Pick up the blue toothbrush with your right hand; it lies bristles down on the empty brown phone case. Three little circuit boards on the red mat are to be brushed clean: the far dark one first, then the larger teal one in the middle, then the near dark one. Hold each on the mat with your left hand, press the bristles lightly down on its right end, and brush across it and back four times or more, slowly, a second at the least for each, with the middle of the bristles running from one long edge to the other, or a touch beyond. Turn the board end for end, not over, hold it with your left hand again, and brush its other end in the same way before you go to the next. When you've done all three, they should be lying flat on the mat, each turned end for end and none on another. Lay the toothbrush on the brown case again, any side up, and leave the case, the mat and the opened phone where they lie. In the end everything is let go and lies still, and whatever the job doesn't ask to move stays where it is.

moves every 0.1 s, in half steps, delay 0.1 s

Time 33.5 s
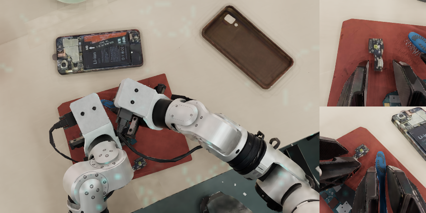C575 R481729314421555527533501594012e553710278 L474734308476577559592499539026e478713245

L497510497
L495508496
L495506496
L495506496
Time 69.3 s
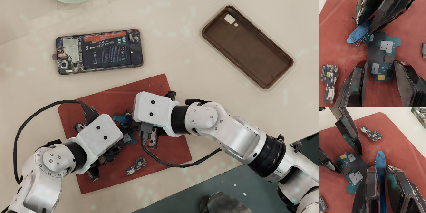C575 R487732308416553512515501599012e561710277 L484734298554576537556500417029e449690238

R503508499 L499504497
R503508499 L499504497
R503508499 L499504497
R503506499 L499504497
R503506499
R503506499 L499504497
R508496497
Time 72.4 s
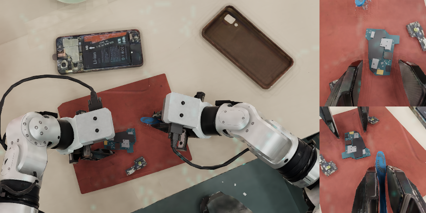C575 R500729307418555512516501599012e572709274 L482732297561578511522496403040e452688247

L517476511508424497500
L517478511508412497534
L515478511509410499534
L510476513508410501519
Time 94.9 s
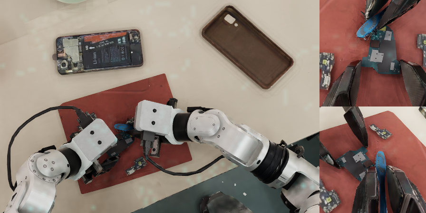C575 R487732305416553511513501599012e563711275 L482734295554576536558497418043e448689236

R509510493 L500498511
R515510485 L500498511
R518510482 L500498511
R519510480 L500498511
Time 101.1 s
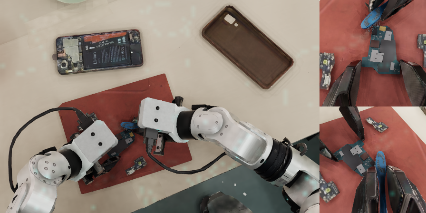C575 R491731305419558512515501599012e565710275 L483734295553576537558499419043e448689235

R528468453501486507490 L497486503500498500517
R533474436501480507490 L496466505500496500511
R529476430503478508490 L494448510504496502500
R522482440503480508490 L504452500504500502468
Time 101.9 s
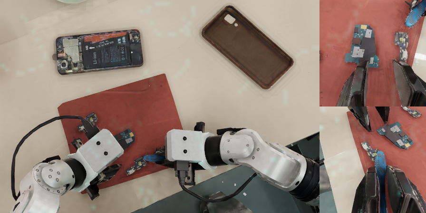C575 R501730289418557498500503600012e576709269 L487731287553579531554496416027e447687232

R494492498504498506490 L536494480508510497500
R496490500502498505490 L518498499510506497500
R496492500 L510500506509504499500
R496492500 L505492513509502499500
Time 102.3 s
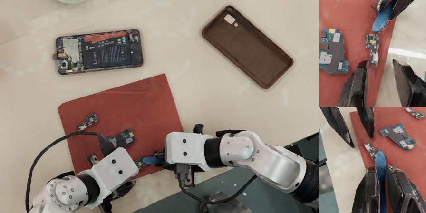C575 R501730289418557498500503600012e576709269 L491732282556578529551496414027e447687230

R496490500 L503488514509502499500
R496490498 L503486514507502499500
R498494499 L503486514509502499500
R497494501 L501486513506500500500
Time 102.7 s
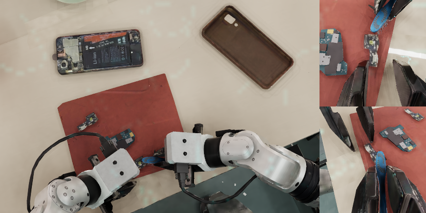C575 R500729289417555498499502600012e576709269 L491733282556578529551496414027e447688230

L503486514509500499500
L502486512506502500500
L503490510
L500494504
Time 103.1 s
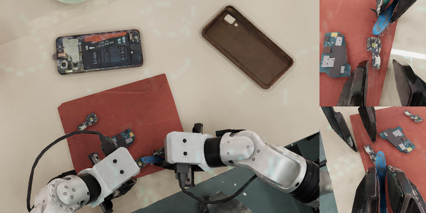C575 R500729289417555498499502600012e576709269 L492731284556577531550499414027e447688230

hold
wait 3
L499510502
L499518502
L500524500
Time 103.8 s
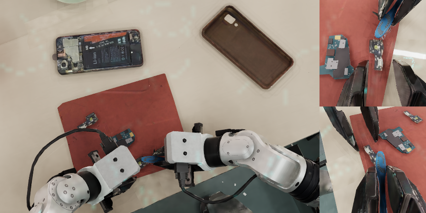C575 R500729289417555498499502600012e576709269 L491732285556577532550500414027e447688230

L502524496
L501516498
L503510499
L503506497
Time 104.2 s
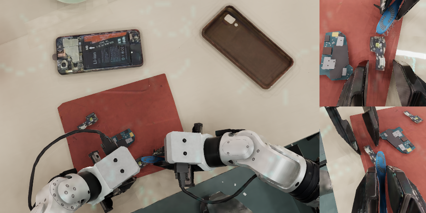C575 R500729289417555498499502600012e576709269 L491734285556577532550500413026e447689230

L502506496
L502506496498500499489
L503508497498500499489
L502506494496502498487
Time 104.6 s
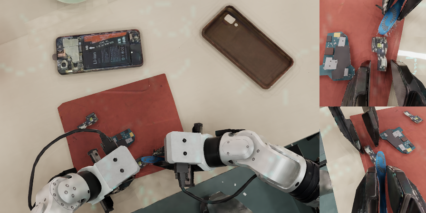C575 R500729289417555498499502600012e576709269 L491734285555576533550501414017e447689230

L503506493496502498492
L504506491496502498487
L506506491494502498489
L506506490494502498490
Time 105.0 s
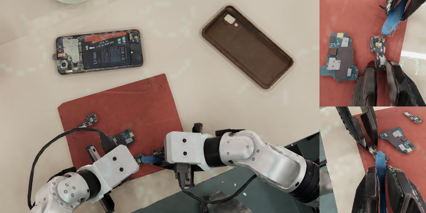C575 R500729289417555498499502600012e576709269 L491734286555576534551502414010e447689231

L505506489494502498490
L504506491496502498490
L504506491
L504506491
L506506491
L504506491
L505506489
L506506491
L506506491
L506506490
R494506498 L506506490
R488512497500502500490 L504506491
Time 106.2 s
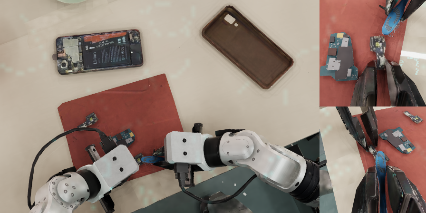C575 R500729289416555498499502600012e576709269 L491734286555576534550502414010e447689231

R486518497501504498490 L506506491
R491514501 L506506491
R497516501 L505506489
R502522501 L504506491
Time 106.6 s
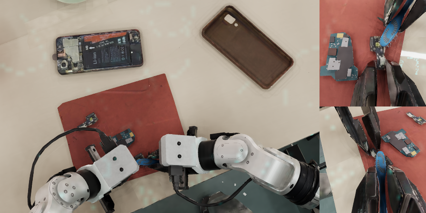C575 R498730289416555499500502600012e575710268 L491734286555576534550502414010e447689231

R502526501 L506506491
R504522502 L506506491
R506514502 L504506491
R503514508 L505506489
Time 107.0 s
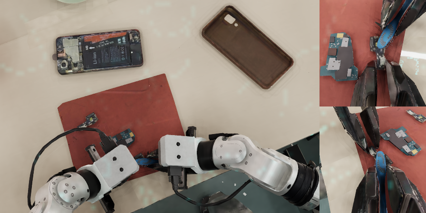C575 R497732289415553499500501600012e574711268 L491734286555576534550502414010e447689231

R499514513 L504506491
R495514517 L506504491
R494514519 L504506491
R494512519 L504506491
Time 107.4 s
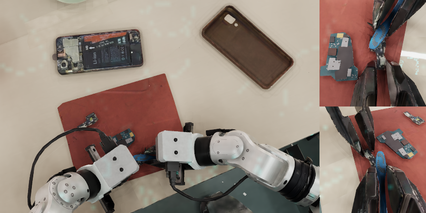C575 R495732292415553499500501600012e573711270 L491734286555576534550502414010e447689231

R495512517 L506506491
R497512512 L506506491
R498510506 L504506491
R502510501 L504506491
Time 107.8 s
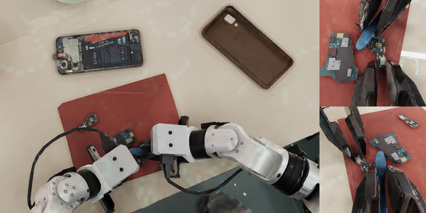C575 R494732294416554499500501600012e571710271 L491734286555576534550502414010e447689231

R505510498 L506506491
R510510491 L506506491
R515510485 L504504491
R517510479 L504504491
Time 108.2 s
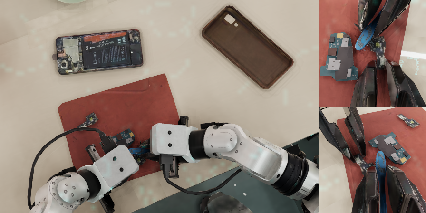C575 R495732293416554500501501600012e571711271 L491734286555576534550502414010e447689231

R517510479 L506506491
R519510480 L504506491
R518510482 L504506491
R516512487 L506506491
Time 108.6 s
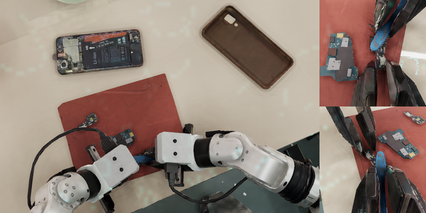C575 R497732289415553500500501600012e574711268 L491734286555576534550502414010e447689231

R516512493 L504506491
R512514498 L504506491
R509514504 L504506491
R504514510 L504506491
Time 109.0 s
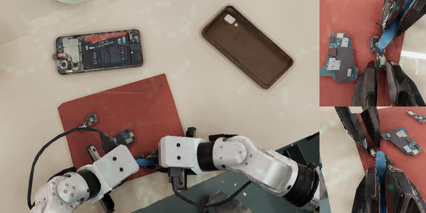C575 R497732289415553499500501600012e574711268 L491734286555576534550502414010e447689231

R500514515 L506506491
R496512520 L506506491
R494512519 L505506489
R494512519 L504506491
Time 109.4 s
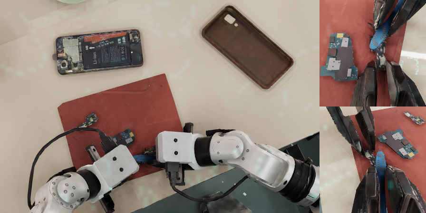C575 R496732291415553499500501600012e573711269 L491734286555576534550502414010e447689231

R495512517 L506504491
R497512512 L504506491
R497512507 L504506491
R502510501 L506504491
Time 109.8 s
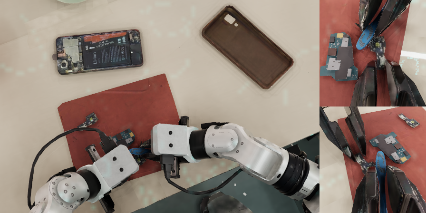C575 R494732294415553499500501600012e571711271 L491734286555576534550502414010e447689231

R505510498 L506506491
R511510489 L504506491
R514510482 L504506491
R517510479 L506506491
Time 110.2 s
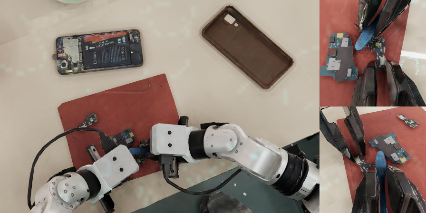C575 R495732292416554500501501600012e572711270 L491734286555576534550502414010e447689231

R519510480 L505506489
R519510480 L505506489
R516510481 L506504491
R516512487 L504506491
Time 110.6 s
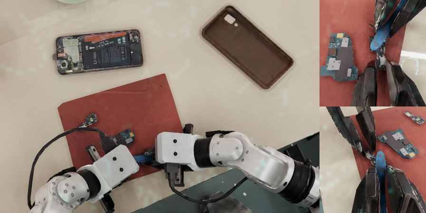C575 R497732289415553500501501600012e574711268 L491734286555576534550502414010e447689231

R516514493 L504506491
R513514499 L504506491
R510514502 L504506491
R504514510 L506506491
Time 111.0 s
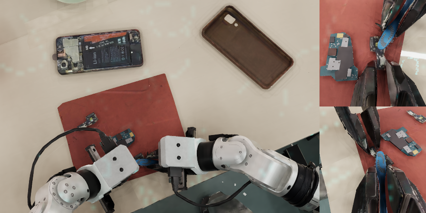C575 R497732289415553499500501600012e574711268 L491734286555576534550502414010e447689231

R500514515 L504506491
R496514520 L504506491
R494512519 L506504491
R494512519 L506506491
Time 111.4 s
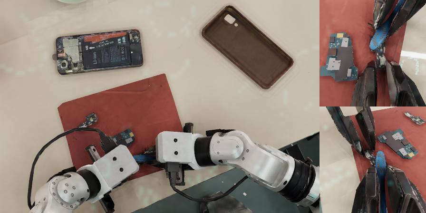C575 R496732291415553499500501600012e573711269 L491734286555576534550502414010e447689231

R495512517 L504506491
R497512512 L504506491
R500512506 L504506491
R502510501 L504506491
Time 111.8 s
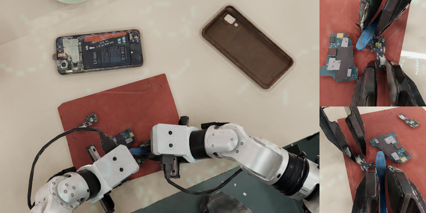C575 R494732294415553499500501600012e571711271 L491734286555576534550502414010e447689231

R503510497 L504506491
R510510491 L504506491
R513510484 L504506491
R517510479 L506506491
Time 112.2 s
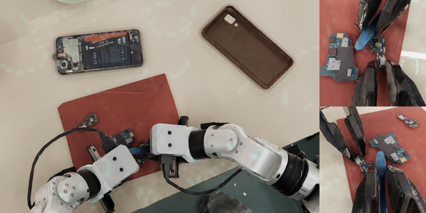C575 R495732293416554500501501600012e571711270 L491734286555576534550502414010e447689231

R519510480 L506506491
R519510480 L504506491
R516510481 L504506491
R516512487 L506504491
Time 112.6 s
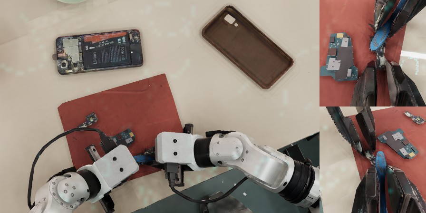C575 R497732289415553500501501600012e574711268 L491734286555576534550502414010e447689231

R516512493 L504506491
R513514499 L504506491
R510514502 L504506491
R504514510 L504506491
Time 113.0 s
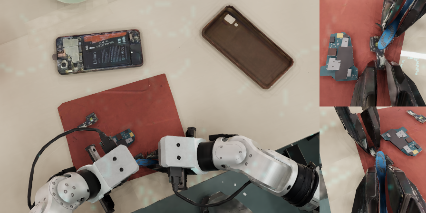C575 R497732289415553499500501600012e574711268 L491734286555576534550502414010e447689231

R500514515 L506506491
R496514520 L504506491
R494514519 L504506491
R494512519 L504506491
